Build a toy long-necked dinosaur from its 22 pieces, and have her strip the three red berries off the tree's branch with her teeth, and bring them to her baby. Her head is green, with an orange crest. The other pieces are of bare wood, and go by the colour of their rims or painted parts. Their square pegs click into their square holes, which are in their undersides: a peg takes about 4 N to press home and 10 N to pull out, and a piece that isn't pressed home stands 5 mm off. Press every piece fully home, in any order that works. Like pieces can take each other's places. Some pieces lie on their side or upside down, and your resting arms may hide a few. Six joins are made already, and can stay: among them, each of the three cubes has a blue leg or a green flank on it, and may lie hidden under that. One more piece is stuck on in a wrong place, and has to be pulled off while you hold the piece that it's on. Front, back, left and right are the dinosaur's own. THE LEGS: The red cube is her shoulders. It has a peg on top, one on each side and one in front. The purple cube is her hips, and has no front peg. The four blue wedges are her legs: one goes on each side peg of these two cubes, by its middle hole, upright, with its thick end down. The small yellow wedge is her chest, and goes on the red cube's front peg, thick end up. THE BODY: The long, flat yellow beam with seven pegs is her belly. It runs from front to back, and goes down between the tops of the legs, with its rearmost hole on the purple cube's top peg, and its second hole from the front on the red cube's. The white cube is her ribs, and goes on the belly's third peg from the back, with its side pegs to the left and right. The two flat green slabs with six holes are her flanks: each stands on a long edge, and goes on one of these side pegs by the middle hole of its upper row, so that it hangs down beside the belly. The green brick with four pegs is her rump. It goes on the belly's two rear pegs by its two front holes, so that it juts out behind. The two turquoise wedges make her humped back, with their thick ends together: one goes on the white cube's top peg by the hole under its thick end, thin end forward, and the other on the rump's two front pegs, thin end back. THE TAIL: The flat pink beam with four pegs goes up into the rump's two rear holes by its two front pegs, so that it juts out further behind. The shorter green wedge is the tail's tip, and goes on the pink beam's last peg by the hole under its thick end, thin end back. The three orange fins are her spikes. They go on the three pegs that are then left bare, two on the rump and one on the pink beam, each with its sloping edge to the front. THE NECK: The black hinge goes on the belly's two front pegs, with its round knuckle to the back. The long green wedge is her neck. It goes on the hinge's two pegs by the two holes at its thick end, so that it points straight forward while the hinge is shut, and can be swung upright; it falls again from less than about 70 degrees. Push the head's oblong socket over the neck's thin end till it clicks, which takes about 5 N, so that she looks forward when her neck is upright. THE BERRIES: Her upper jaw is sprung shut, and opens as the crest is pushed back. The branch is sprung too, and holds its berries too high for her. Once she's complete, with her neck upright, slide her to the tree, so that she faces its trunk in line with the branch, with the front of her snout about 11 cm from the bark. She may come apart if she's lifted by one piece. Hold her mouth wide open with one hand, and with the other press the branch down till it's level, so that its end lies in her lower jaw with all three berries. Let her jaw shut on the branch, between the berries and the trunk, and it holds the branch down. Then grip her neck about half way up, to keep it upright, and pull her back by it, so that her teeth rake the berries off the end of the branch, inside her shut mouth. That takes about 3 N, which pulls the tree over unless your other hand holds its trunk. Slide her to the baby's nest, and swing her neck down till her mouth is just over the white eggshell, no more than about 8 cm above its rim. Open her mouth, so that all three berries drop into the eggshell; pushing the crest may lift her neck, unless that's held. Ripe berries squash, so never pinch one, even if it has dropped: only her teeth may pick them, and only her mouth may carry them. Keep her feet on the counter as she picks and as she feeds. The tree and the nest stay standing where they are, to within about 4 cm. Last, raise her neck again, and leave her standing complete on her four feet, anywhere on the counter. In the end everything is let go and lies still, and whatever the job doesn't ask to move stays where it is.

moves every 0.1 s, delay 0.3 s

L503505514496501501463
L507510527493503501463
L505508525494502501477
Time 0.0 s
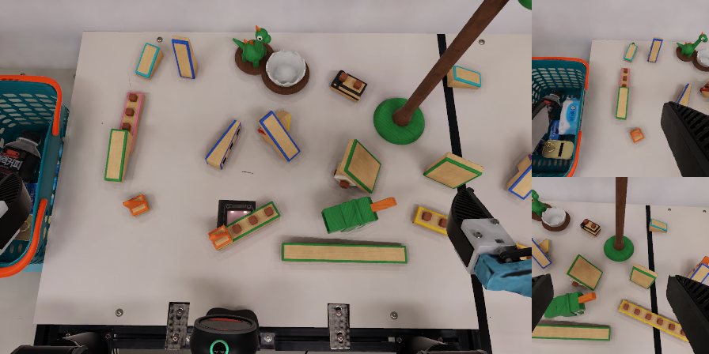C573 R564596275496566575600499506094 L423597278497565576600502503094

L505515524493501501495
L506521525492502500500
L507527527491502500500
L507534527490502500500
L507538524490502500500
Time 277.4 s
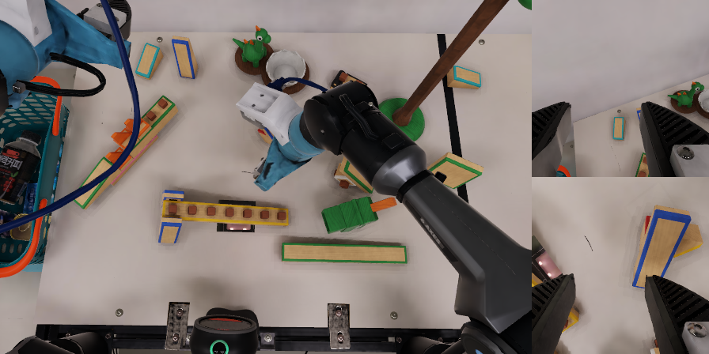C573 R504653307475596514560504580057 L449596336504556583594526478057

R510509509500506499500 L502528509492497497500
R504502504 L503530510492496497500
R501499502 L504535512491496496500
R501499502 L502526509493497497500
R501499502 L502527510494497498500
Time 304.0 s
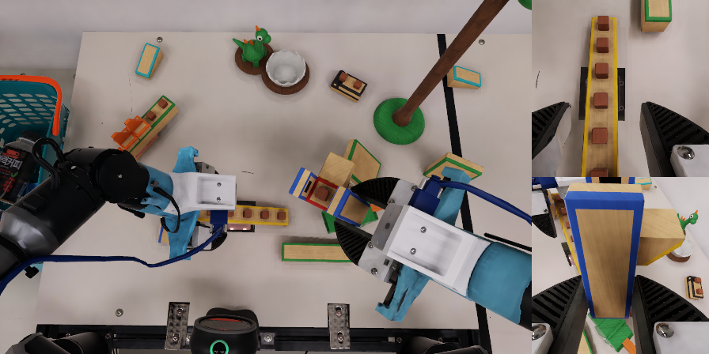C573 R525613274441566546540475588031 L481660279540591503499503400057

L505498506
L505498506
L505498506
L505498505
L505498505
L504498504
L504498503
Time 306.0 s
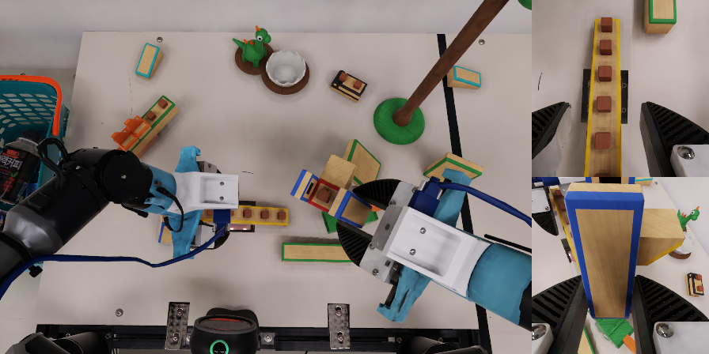C573 R526614274442567546540474588031 L483661281540591504500505400057

L506508500
L506508500
L506508499
L506509499
L506508499
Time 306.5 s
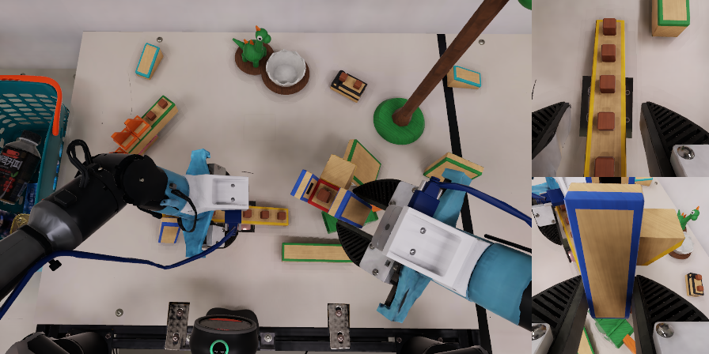C573 R526614274442567546540474588031 L485666281540591504501505400057

L506507499
L504504499
L503502499
L502501499499500499460
L502501499499500499460
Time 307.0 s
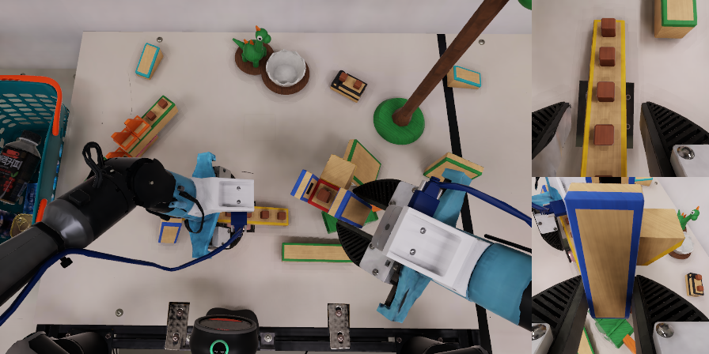C573 R526614274442567546540474588031 L487669281540591504501505400057

L502501499499500500460
L501500500499500500469
L501500500499500500469
L501500500500501500469
hold
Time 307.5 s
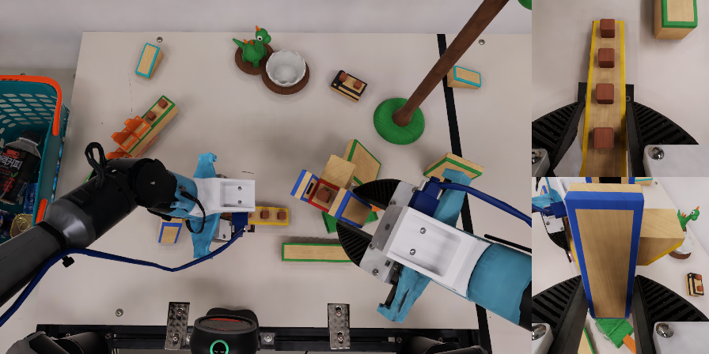C573 R526614274442567546540474588031 L487669281541591504501504400032

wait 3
L501489500
L501477500
L499467501501494497490
L496459501502488494490
L494456502503483492490
L491456502503480491490
L489459502502478490490
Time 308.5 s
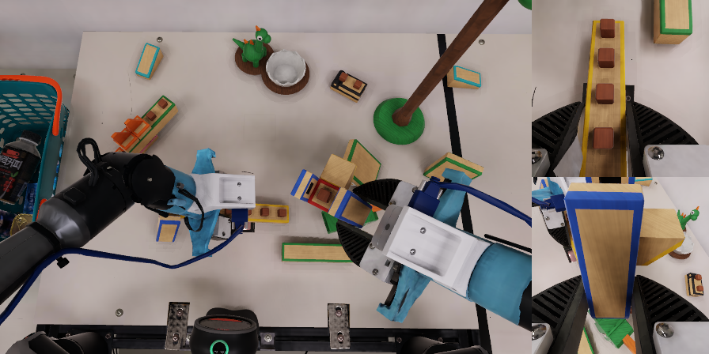C573 R526614274442567546540474588031 L487661282543590508507506400032

L488461502502477490490
L489463502503477490490
L489464505504477490490
L489465506504477490490
L490466506505477489490
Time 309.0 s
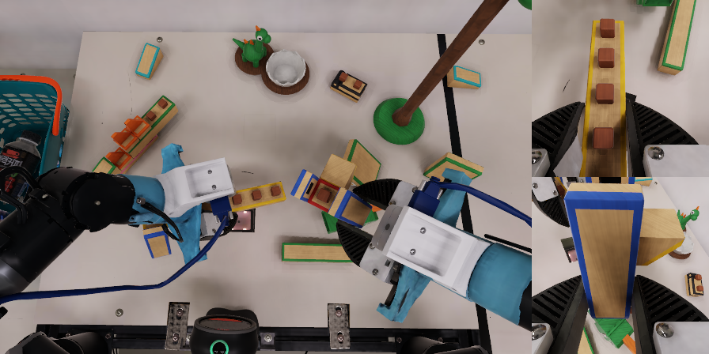C573 R526614274442567546540474588031 L484647282548585522534505406032

L490467506505477489490
L490468507505477489490
R496502514500499500490 L491470507505477489490
R491504528500497501490 L491471507505478489490
R491503528501497502490 L493477506505483491490
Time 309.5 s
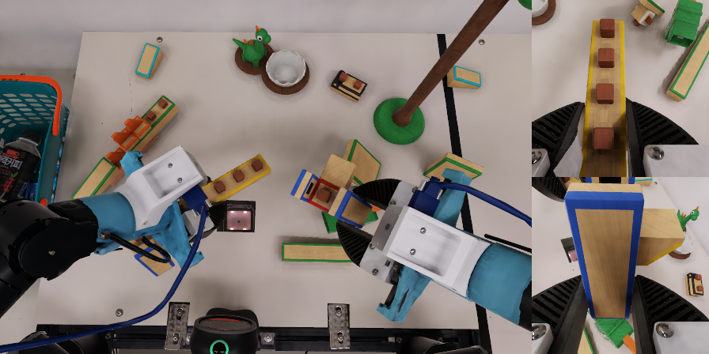C573 R526614274442567546540474588031 L481636283548578540561503421032

R488503532500496503490 L493479506505485492490
R486504536500496503490 L494480505505486492490
R484503539500496503490 L494479505506486491490
R483505541500495503490 L494479506506485491490
R481506541500494503490 L494479506506485490490
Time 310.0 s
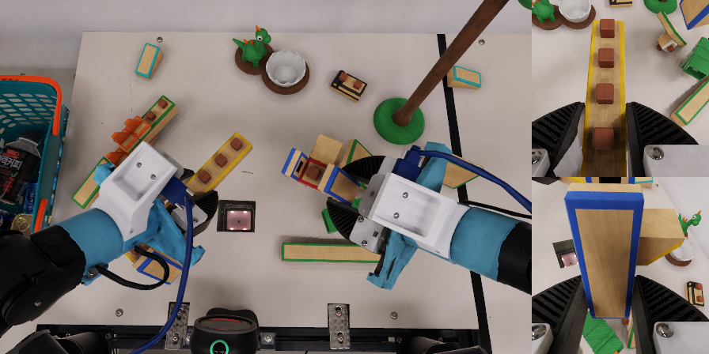C573 R522617286439567542536476590031 L478629285542573554580499440032

R481507539500494503490 L495480505505485490490
R479509537500494504490 L494481504505485491490
R476510535500493504490 L493483504505485491490
R475511534499492504490 L491485504504485491490
R472513530498491504490 L491486504504485492490
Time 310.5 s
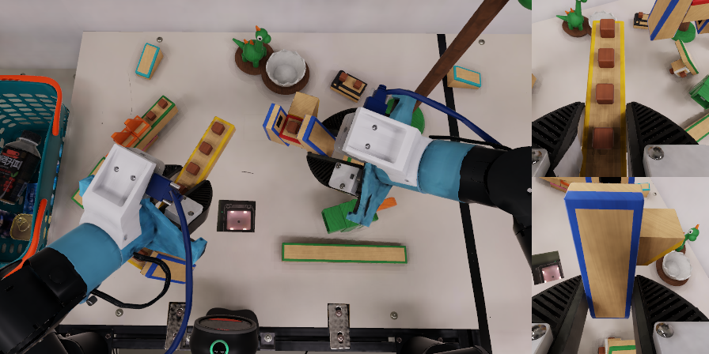C573 R516622301435566538532478592031 L476625287536568564589495456032

R469515527498491504490 L491487503504484492490
R467516522497490504490 L491488504504485492490
R464517513497490504490 L491490505504484492490
R461518505496489504490 L491493505504484493490
R460518499495488504490 L492494504503485493490
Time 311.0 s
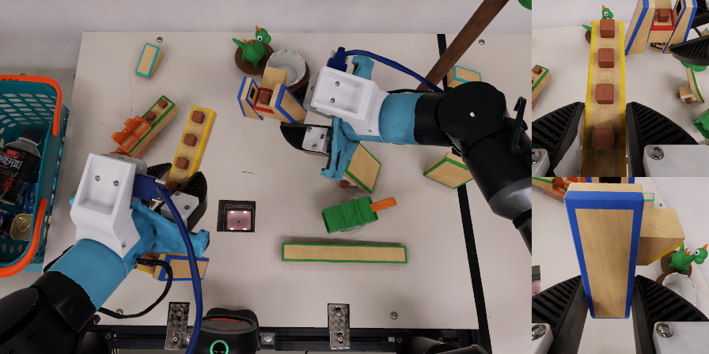C573 R504630315429564528521482596031 L474621288527561574596486477032

R461516490495488504490 L493499505503486494490
R463514481495489504490 L494503505503488494490
R465511476495489504490 L495506504503489495490
R474506480496492503490 L496504503503492497490
R480505480496494502490 L496500503503495498490
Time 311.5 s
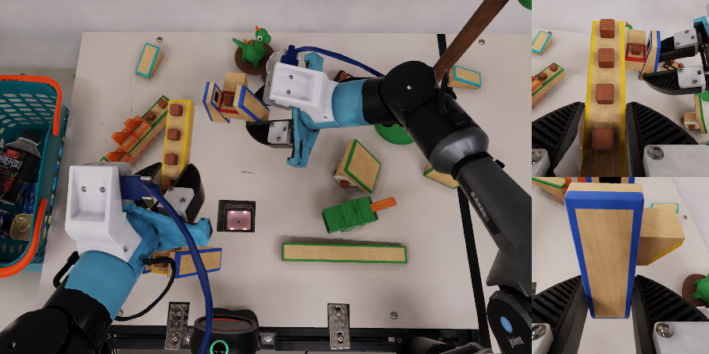C573 R492638316424563517511487599031 L472621289518558579598479493032

R483504480496495502490 L496497503502497499490
R484504480496495502490 L497496502
R486503482496496502490 L497496502
R489502485497496502490 L497495502
R491502488497497502490 L497495502
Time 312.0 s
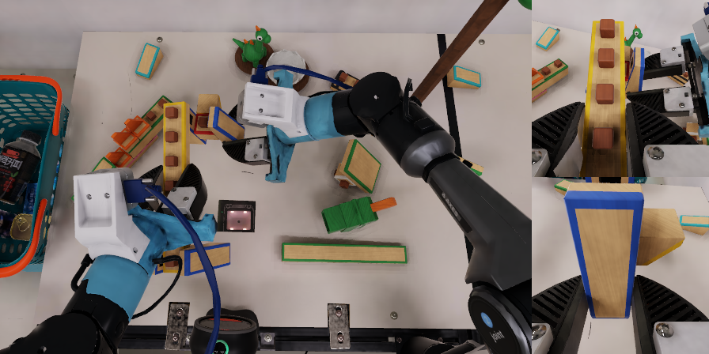C573 R483641308422562508503491600031 L472623290514557581597477499032

R491502489498497501490 L498495502
R491502488498497501490 L498495502
R491502488497497501490 L497495502
R493502489497497501490 L498495502
R495501491498498501490 L498495502
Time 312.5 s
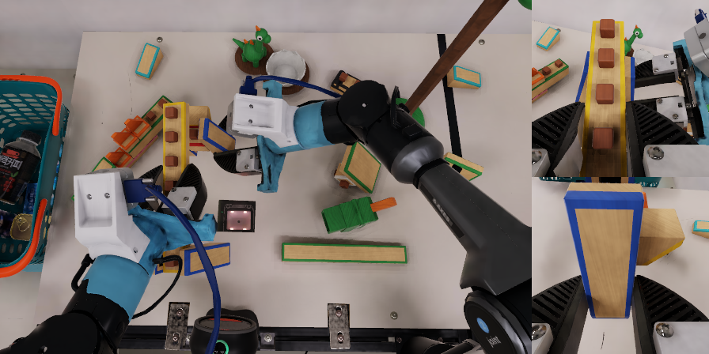C573 R480641305422562505500492600031 L472623290514557581597477499032

R496501493498498501490 L497495502
R497500494498499501490 L497495502
R497499495498499502490 L498495502
R497499495498499502490 L497495502
R497499495498498502490 L497495502
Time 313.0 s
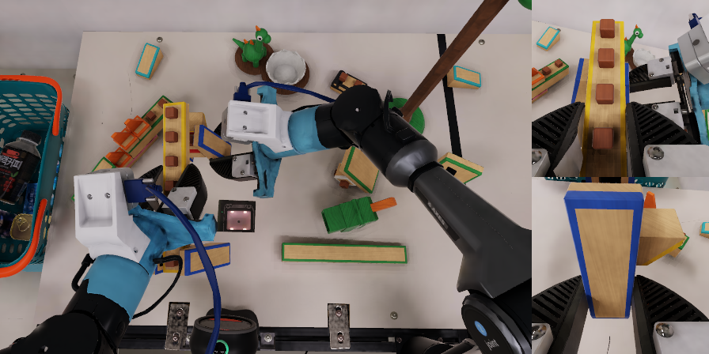C573 R479642304422563504499492600031 L472623290514557581597477499032

R497499495 L498495502
R498499495 L498495502
R498499495 L497495502
R498499495 L497495502
R497499495 L497495502
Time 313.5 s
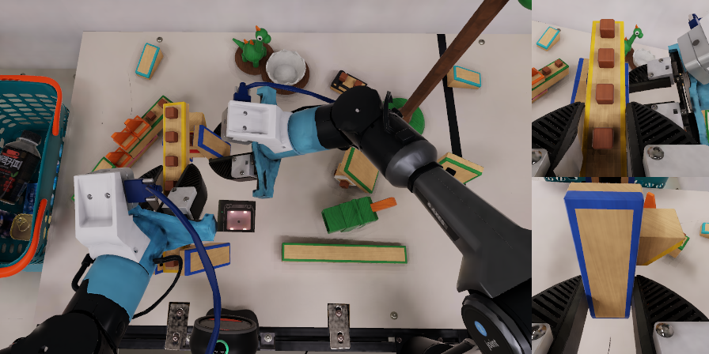C573 R479642303422562504500493600031 L472623290514557581597477499032

R497499495 L497495502
R498500495 L497495502
R498500495 L498495502
R498500495 L498496502
R498500495 L499497501
R498500495 L499497501
R498500495 L499497501
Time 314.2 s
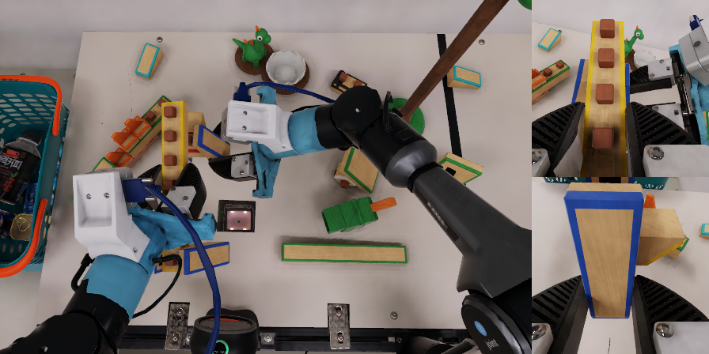C573 R479642303421562504500493600031 L471623290514557581597477499031

R499500496 L499497501
R499499497 L499497501
L499497501
L499497501
L499497500
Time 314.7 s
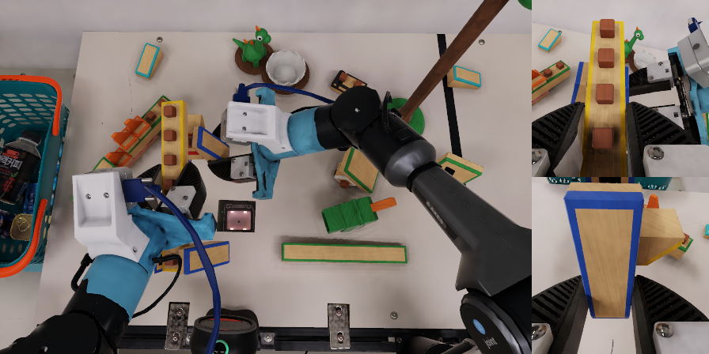C573 R479642302421561502498494600031 L471623290514556581597477499031

L499500501502501500490
L500503503
L500504502
L501505501
L503506499
L504506499
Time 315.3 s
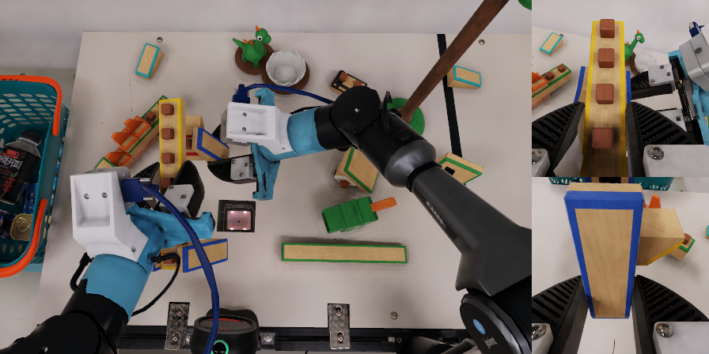C573 R479642302421561502498494600031 L470623291512555583598478500031

L504507499
L505507499
L505508499
L504508499
L504509499
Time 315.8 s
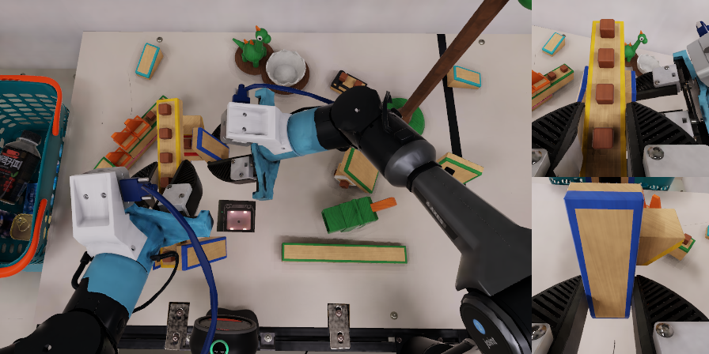C573 R479642302421561502498494600031 L470624291512555583597477500031

L505508499
L505506499
L504505499
L504505499
L504505499
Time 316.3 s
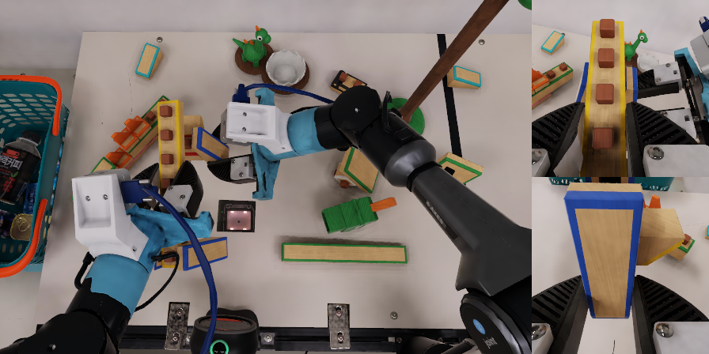C573 R478642302421561502498494600031 L470625292513554583597477500031

L504505499
L504505499
L503504499
L502503500
hold
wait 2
